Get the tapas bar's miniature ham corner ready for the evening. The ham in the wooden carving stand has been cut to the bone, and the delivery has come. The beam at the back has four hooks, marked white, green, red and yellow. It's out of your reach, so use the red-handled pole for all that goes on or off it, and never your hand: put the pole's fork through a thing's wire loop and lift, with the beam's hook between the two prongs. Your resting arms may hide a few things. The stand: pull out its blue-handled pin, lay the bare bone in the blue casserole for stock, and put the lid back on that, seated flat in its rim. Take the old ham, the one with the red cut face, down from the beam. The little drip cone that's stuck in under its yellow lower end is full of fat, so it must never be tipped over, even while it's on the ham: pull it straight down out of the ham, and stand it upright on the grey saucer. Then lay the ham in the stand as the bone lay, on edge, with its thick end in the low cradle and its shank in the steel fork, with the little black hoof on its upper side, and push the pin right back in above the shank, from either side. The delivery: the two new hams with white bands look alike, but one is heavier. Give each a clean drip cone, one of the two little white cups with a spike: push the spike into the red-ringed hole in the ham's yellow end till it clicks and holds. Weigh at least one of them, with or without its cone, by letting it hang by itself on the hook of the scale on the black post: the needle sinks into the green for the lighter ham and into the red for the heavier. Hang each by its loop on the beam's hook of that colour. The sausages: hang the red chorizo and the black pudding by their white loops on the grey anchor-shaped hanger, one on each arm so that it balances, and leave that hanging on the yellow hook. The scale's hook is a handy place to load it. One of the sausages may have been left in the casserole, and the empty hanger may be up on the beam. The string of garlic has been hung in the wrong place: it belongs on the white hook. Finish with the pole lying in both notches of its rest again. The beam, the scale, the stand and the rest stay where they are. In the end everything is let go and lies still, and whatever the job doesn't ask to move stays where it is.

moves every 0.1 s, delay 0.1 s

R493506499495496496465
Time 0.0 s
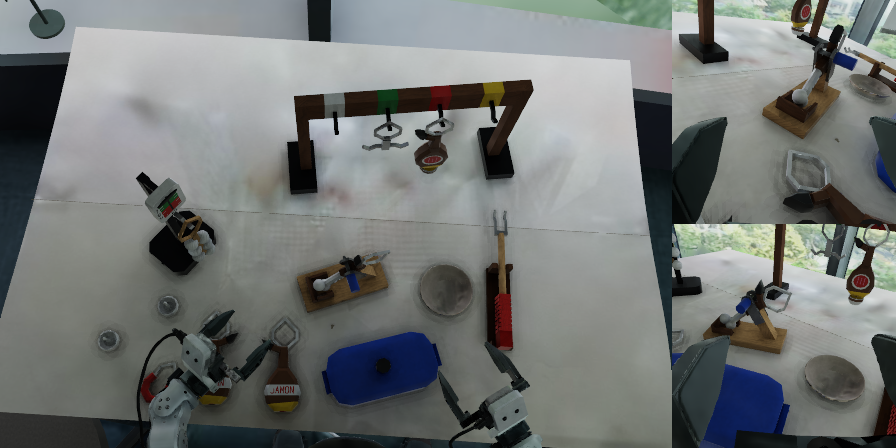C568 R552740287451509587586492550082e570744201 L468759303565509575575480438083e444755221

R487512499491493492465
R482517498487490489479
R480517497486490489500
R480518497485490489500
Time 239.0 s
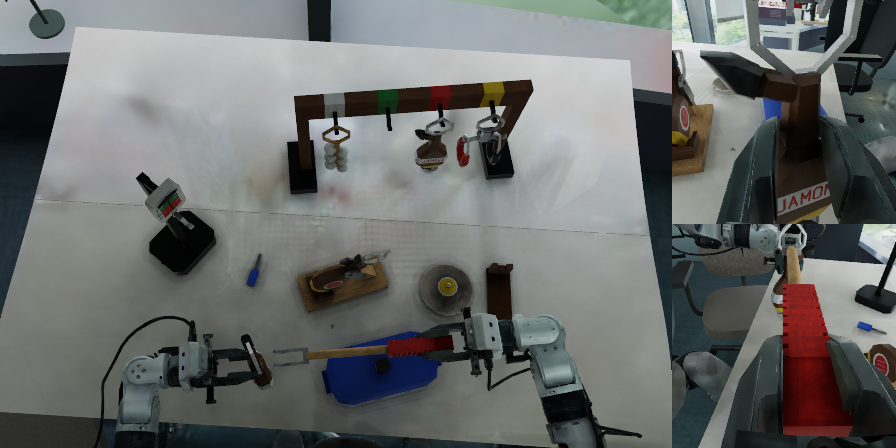C568 R533733289402519492491498600022e586725246 L475749285600503509509498400022e432742233

L498495502
L499497501
hold
hold
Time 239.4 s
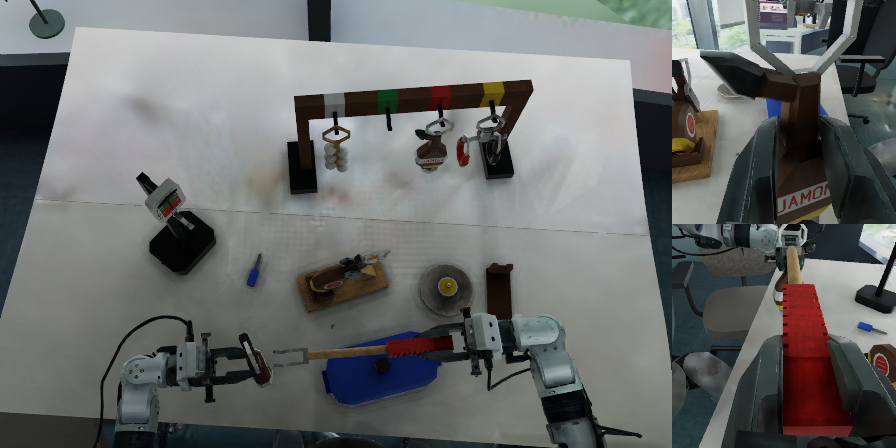C568 R533733289402519492491498600022e586725246 L474747285599501510510501400022e432741233

hold
hold
L505500500
L510500499
L514500498
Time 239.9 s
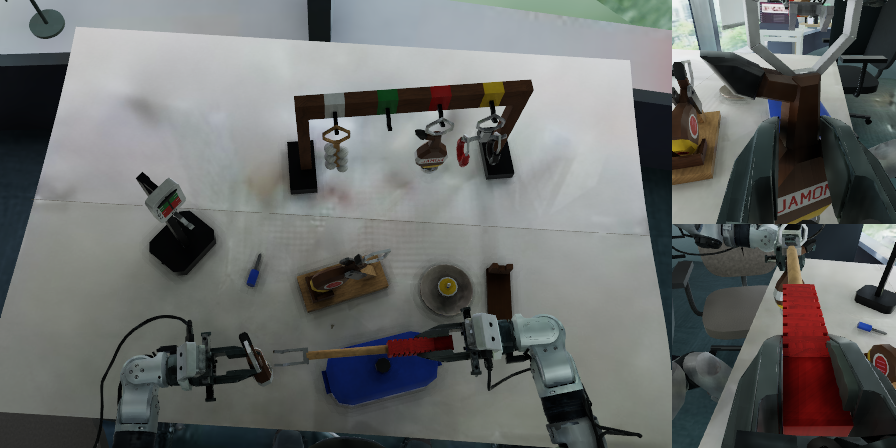C568 R533732289402519492491498600022e586724246 L475746285599501511511502401022e432741233

L515502497
L515504497
L514504498e498496501
L513504499e498496502
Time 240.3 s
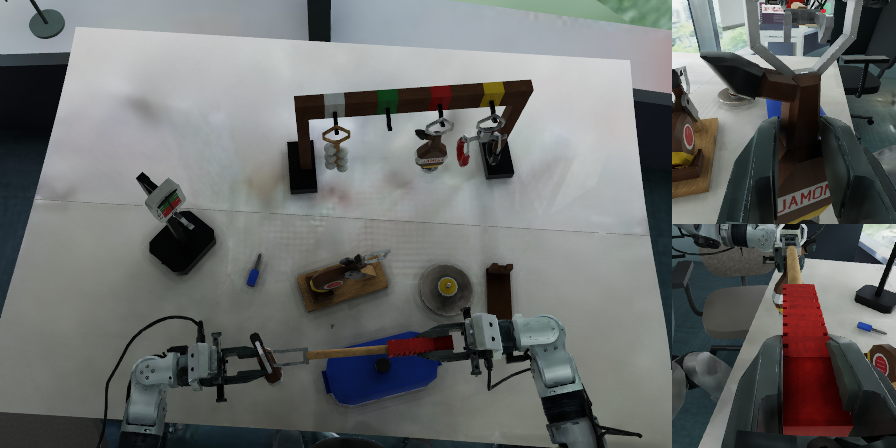C568 R533732289402519492491498600022e586724246 L479746285599502511511502401022e431741233

L513502499
L513502499
L513504499
L511508500
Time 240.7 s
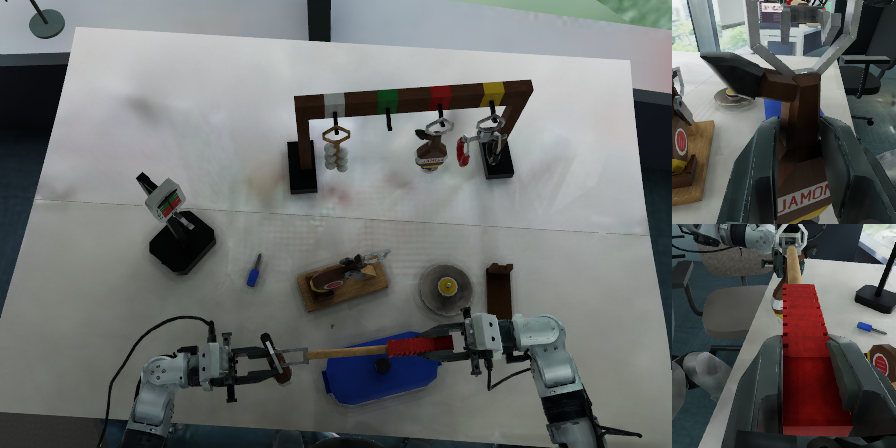C568 R533732289402519492491498600022e586724246 L483746285599502511511502401022e431741233

L510510500
L506512499
L502514499
L501510499
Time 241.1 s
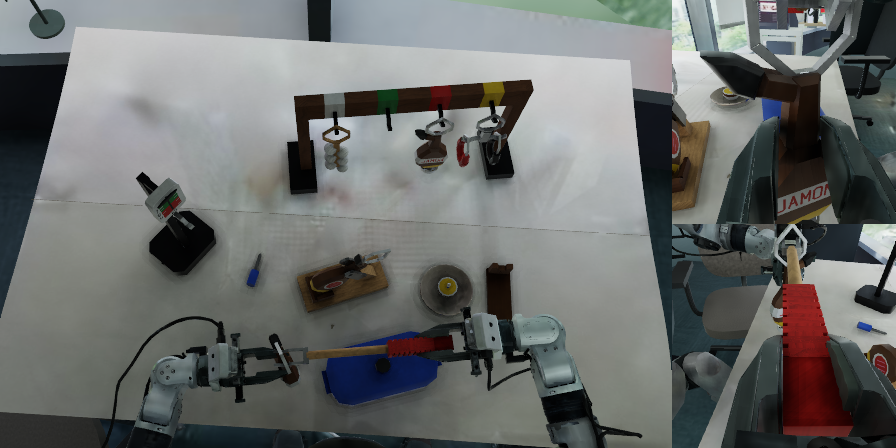C568 R533732289402519492492498600022e586724246 L486749285599502511511502401022e432742234

L501506499
L501505499499501500522
L501505499499501500522
L502504499499501500515
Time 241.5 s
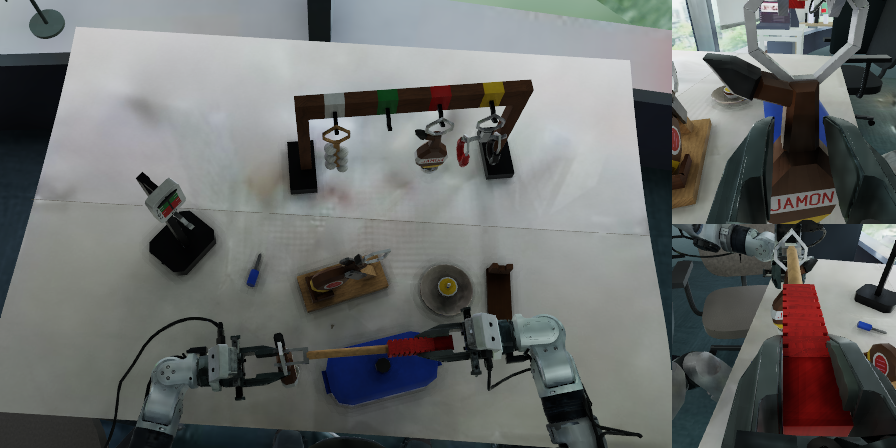C568 R533733289402519492492498600022e586724246 L485750286599501511511502401034e433743234

L502504498
L501503499
L501502499
hold
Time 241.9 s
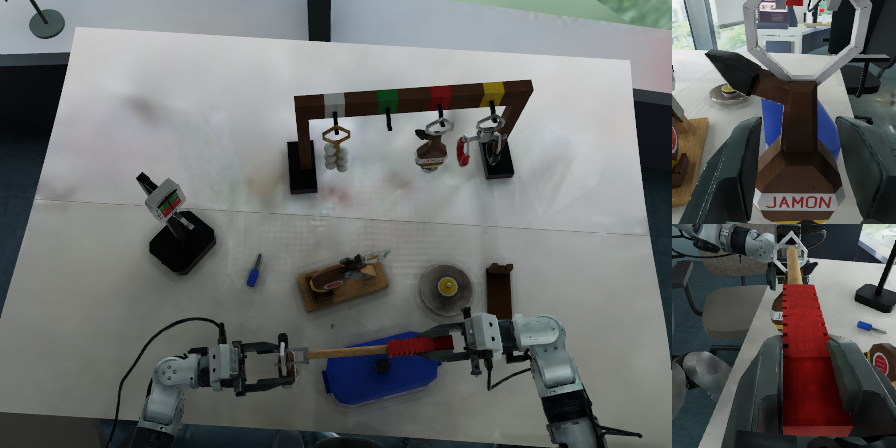C568 R533733289402519492492498600022e586724246 L486751285599501510510502401042e433744234

L492500499
L484500498
L479499498
L479497499e494489498
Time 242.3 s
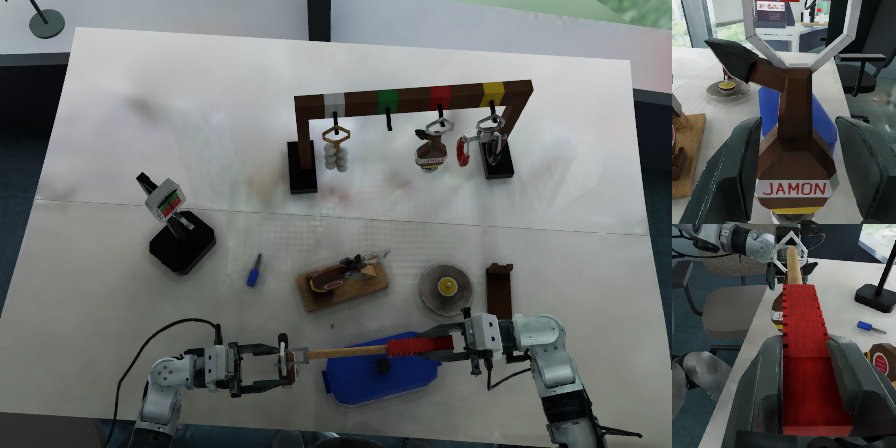C568 R533733289402519492492498600022e586724246 L483752284600501509509501400042e433743234

L482497499e494489499
L486498499
L490500499
L491500499
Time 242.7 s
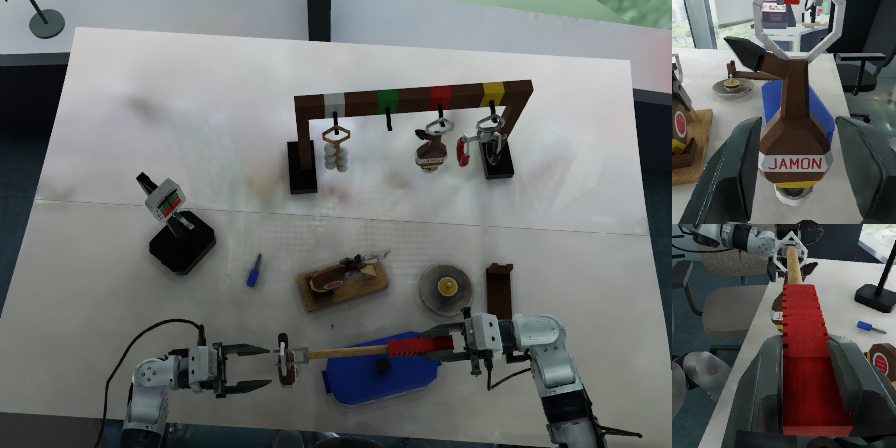C568 R533733289402519492492498600022e586724246 L478751284600501509509502400042e431741234

L490500499
L489499499
L489498500e495490500
L492498500e495489500
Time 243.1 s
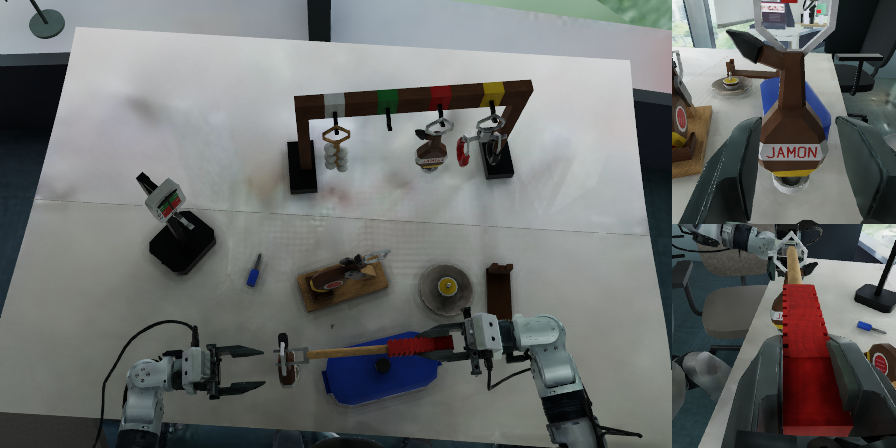C568 R533733289402519492492498600022e586724246 L475751284600501509509501400042e431740234

L496500500
L498499501
L498499501
L498499501
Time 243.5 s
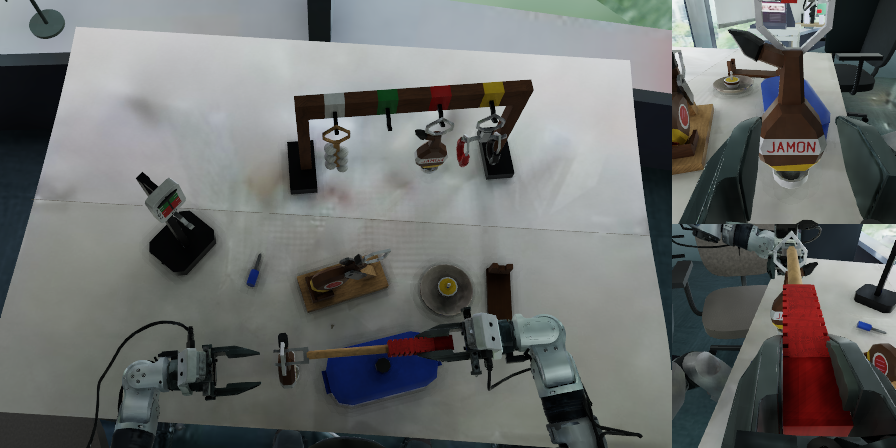C568 R533733289402519492492498600022e586724246 L474751284600501509509501400042e430738234

L498499501
hold
hold
hold
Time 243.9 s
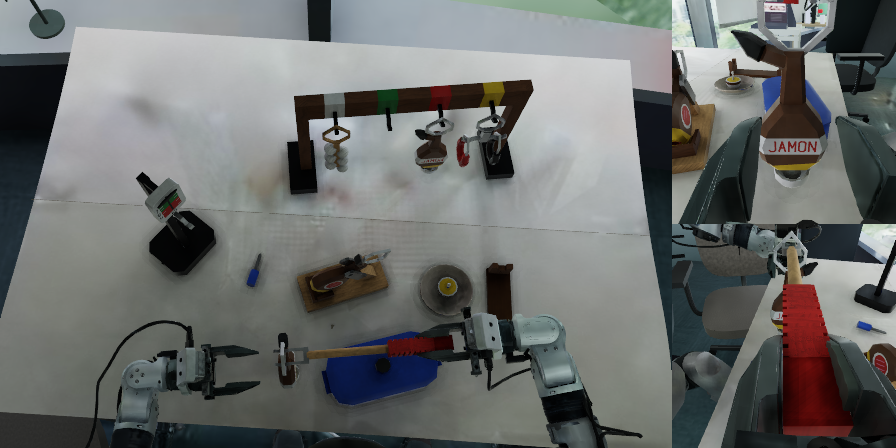C568 R533733289402519492492498600022e586724246 L474751284600501510510501400042e430738234

hold
R492495510500506500490
R484489519500511501490
R479484527500516501490
R478483530499518501490
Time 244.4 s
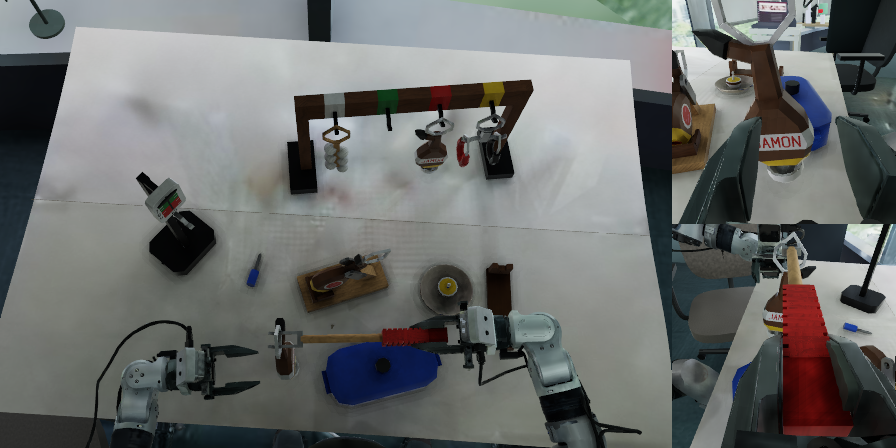C568 R530730293402519501500497600022e585724247 L474751284600501510510501400042e430738234

R483487524499515500490
R484488525499516501490 L500502511496494502495e497492503
R484487529499519501490 L499504522492488504495e496490505
R484486531499522501490 L499507530488485504500
